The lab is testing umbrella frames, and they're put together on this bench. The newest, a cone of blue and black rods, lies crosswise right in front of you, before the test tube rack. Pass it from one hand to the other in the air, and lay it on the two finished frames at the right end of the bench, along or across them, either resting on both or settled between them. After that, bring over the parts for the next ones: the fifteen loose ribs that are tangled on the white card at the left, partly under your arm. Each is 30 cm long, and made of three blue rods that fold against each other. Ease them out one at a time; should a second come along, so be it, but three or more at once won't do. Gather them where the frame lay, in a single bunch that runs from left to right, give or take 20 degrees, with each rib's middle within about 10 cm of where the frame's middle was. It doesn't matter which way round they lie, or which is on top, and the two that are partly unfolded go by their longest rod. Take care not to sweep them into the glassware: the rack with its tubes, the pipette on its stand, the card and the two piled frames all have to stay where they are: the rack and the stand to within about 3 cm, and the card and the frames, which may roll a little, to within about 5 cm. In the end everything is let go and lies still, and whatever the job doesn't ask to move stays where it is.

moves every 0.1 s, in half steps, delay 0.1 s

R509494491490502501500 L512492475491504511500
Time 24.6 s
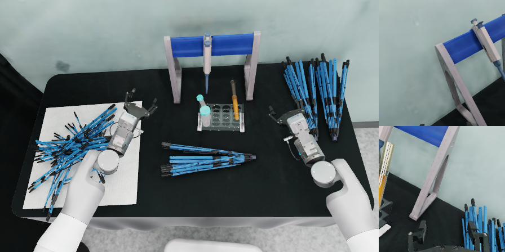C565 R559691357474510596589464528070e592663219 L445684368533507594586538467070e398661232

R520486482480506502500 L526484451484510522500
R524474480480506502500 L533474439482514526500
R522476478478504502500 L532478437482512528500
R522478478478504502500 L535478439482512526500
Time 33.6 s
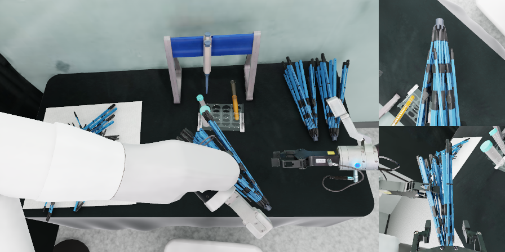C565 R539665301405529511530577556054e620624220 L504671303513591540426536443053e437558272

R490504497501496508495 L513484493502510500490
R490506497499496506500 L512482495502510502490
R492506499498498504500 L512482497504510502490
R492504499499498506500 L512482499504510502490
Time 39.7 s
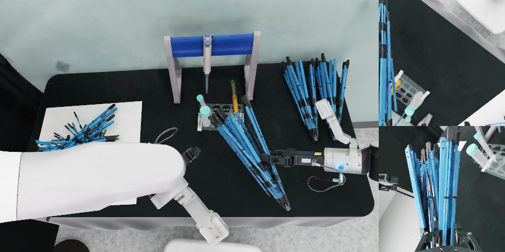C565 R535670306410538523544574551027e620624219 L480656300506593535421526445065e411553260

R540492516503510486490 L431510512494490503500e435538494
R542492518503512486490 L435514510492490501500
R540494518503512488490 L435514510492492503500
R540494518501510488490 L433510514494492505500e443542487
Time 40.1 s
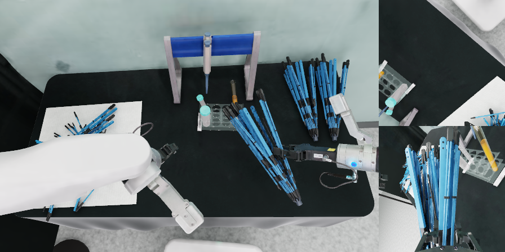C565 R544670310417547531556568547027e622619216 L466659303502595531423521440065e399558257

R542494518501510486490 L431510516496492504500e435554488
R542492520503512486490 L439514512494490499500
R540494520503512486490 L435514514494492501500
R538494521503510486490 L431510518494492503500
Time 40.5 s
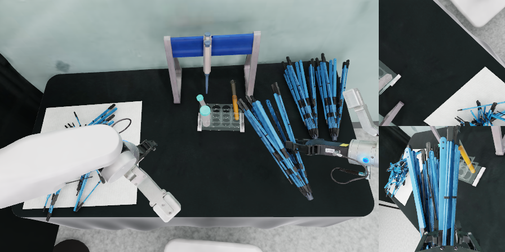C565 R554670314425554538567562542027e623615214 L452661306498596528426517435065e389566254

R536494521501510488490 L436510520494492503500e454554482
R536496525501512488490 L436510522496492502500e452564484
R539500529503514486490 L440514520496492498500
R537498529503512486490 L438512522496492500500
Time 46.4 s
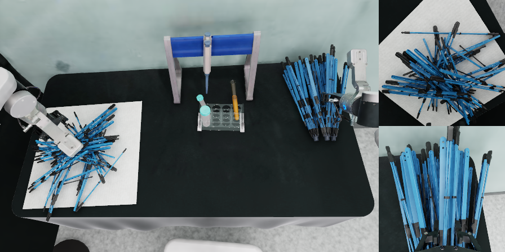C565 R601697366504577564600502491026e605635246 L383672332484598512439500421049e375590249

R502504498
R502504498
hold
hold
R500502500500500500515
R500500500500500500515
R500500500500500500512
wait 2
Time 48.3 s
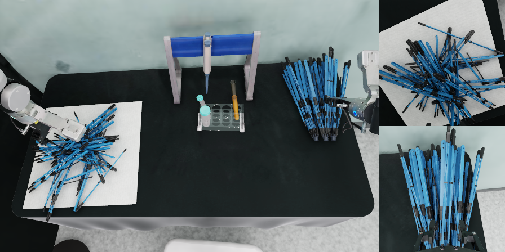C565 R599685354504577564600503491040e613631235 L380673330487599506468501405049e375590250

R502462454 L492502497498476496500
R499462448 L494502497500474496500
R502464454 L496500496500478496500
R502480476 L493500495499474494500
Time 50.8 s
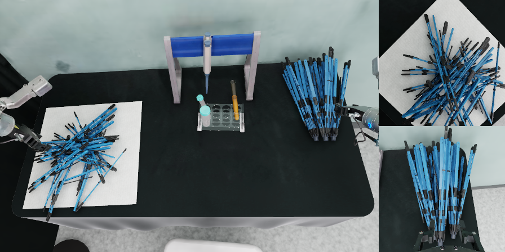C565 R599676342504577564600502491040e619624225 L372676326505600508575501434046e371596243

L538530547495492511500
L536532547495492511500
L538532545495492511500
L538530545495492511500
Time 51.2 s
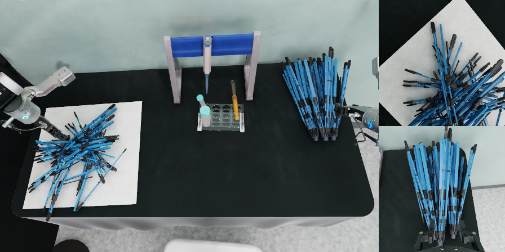C565 R599676342504577564600502491040e619624225 L379682335498600505579505439043e379596256

L538530547495490511500
L538532547495490511494
L540532547495492511494e570516566
L536534543495492511495e572518560
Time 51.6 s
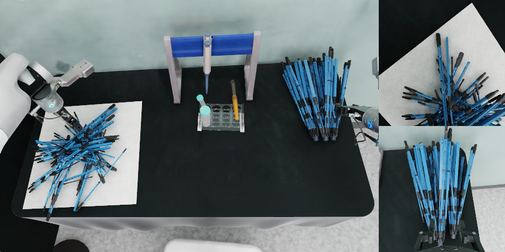C565 R599676342504577564600502491040e619624225 L387688345491600501583508445039e389599269

L528536538497492512500
L516546527497494508500
L512554519
L501550508
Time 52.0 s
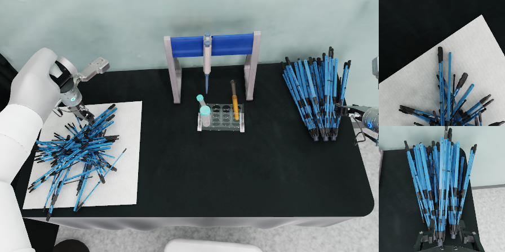C565 R599676342504577564600502491040e619624225 L392696352485599498585512449036e402605278

L496546498
L494534499
L498526500
L500514502500500502464
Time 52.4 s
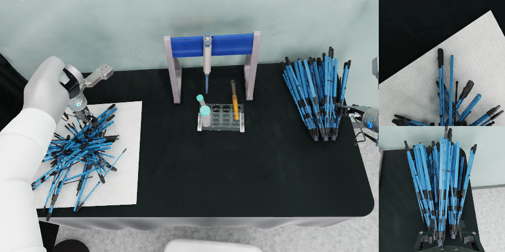C565 R599676342504577564600502491040e619624225 L391705352484599498585512449036e406611280

L502504500500500502464
L502500500500500500477
L502500500500500498481
L502500502500500500481
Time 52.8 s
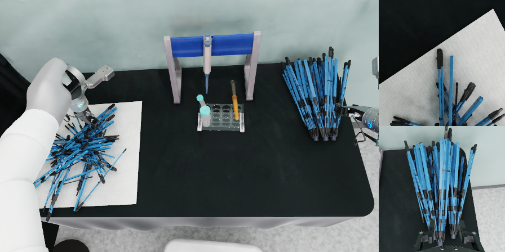C565 R599676342504577564600502491040e619624225 L391706352484599498585513449020e406612280

L500500502500500500481
L502492500
L502486500
L502468502
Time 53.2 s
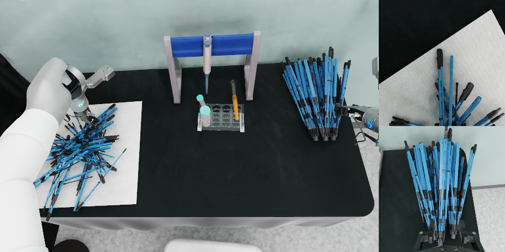C565 R599676342504577564600502491040e619624225 L391705352484599497585512449020e406611280

L502456502
L506442503508500497490
L510436501515500493490
L526430496517500488490e432446454
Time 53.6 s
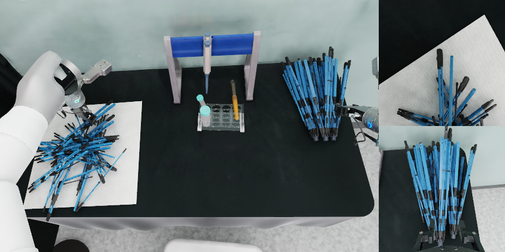C565 R599676342504577564600502491040e619624225 L392696352485599501585514450020e400605277

L539430490517500488490e441454453
L551430485517502492490
L564432480517500490490
L584432476517502488490
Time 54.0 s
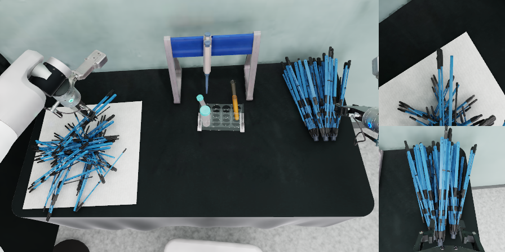C565 R599676342504577564600502491040e619624225 L404682349493599514587512453020e388596267

L586428474518502494490
L553456483510502497490
L514484495
L496498500
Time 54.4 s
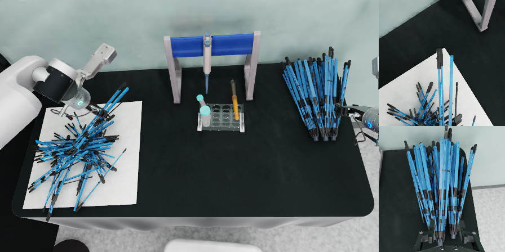C565 R599676342504577564600502491040e619624225 L415673345496598521587514453020e384590263

hold
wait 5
L527508489500516498490
L554516479502532498490
L543514482500522498490
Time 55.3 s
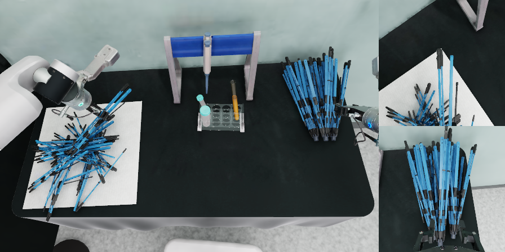C565 R599676342504577564600502491040e619624225 L418674344498598522583514446020e384589263

L543514482500522498490e510476503
L556516481502532498490e515472507
L541510482500524500490
L541512482500524498490
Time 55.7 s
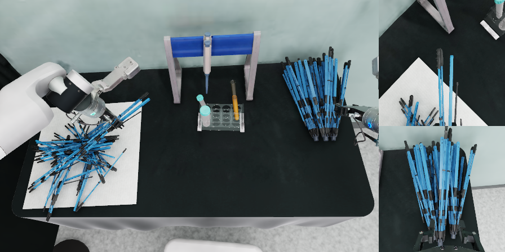C565 R599676342504577564600502491040e619624225 L428677340504597522572512432020e386586263

L556516479500532498490
L544514480500524498490
L545514484500524498490
L556518481500530498490
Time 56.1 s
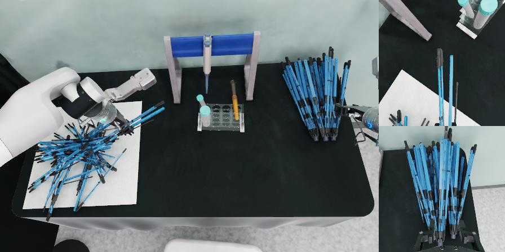C565 R599676342504577564600502491040e619624225 L437679337509597521558512420020e388585265

L545514484500522498490
L545520484498520498490
L557526487500526498490
L551524487498522498490e514522521
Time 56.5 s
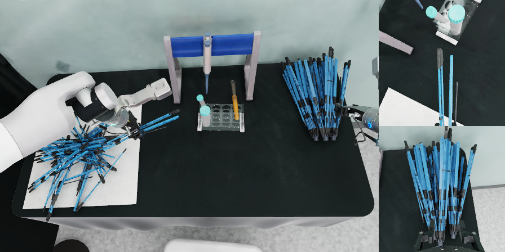C565 R599676342504577564600502491040e619624225 L447682335514597519543512411020e391585268

L551528487498518500490e516528523
L562532492500520498490
L562530492498520498490
L558532495498518498490
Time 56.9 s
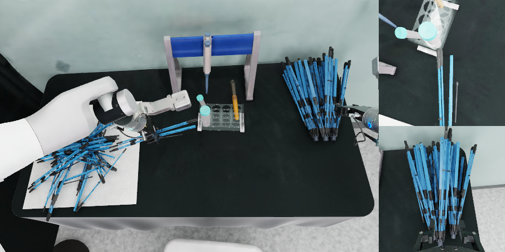C565 R599676342504577564600502491040e619624225 L458688333517597516529511405020e396589273

L564534498500518498490
L566536496498518498490
L566536498498518498490
L564536498500520498490
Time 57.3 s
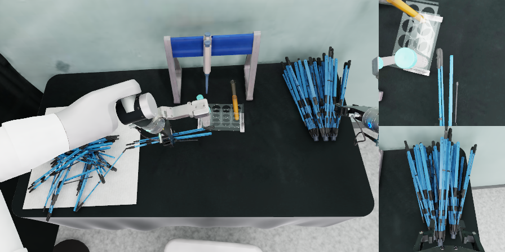C565 R599676342504577564600502491040e619624225 L470694333520597513517510402020e405592279

L564534496500520498490e544532524
L564536496498516498490e546536522
L566540496498516498490
L562540496498516498490
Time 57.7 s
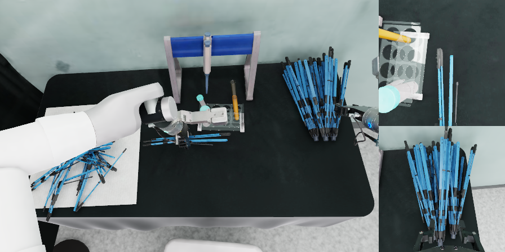C565 R599676342504577564600502491040e619624225 L483701333523597511504510401020e414597284

L558546497498512498490
L554552497500508500490
L552550495500508500490
L530544495
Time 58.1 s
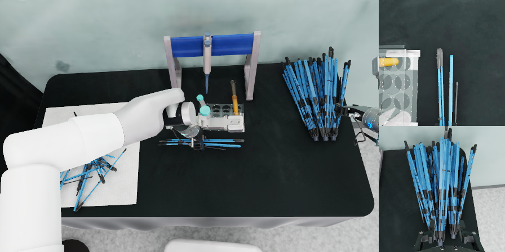C565 R599676342504577564600502491040e619624225 L494710333524597509496510401020e424603287

L508538497
L500530498
L502522498
L502512498500500500514
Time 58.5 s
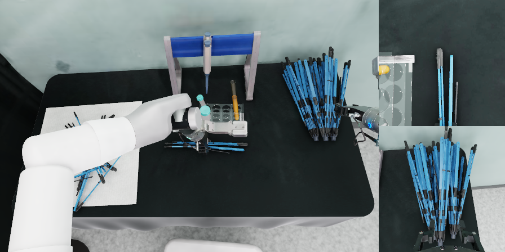C565 R599676342504577564600502491040e619624225 L497717333524597508495510401020e429608287

L500506498500500500510
L502502498500500500507
hold
hold
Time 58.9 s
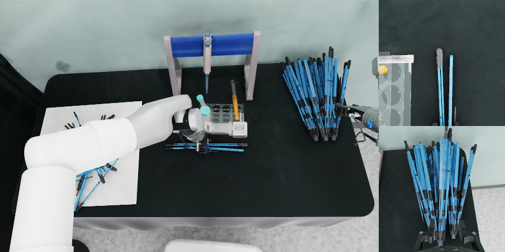C565 R599676342504577564600502491040e619624225 L497717333524597508495510401029e429609287

hold
L502486498
L500468498
L494442499500500498508
L490426497500500498508e461462494
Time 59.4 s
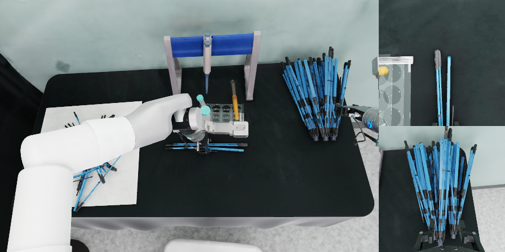C565 R599676342504577564600502491040e619624225 L497713332524597508494509401030e427606287

L475432486500500500506e447464489
L461446473
L449466465
L449478469
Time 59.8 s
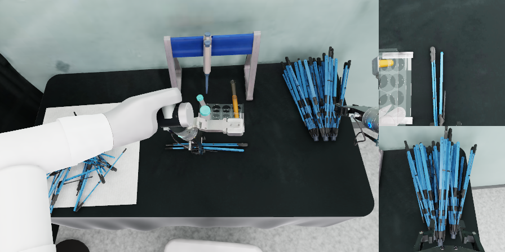C565 R599676342504577564600502491040e619624225 L491702327524597507494509401037e418600285

L455486470
L474490484
L479492488
L477492486
